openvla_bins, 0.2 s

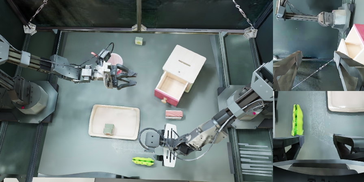R 79 226 865, -48 28 83, 12 -92 37, 56. L -10 -45 802, 100 4 0, -1 39 92, 56. Camera 955, -1 -38 -92

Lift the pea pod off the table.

128 128 128 128 128 128 234 128 128 128 128 128 128 233
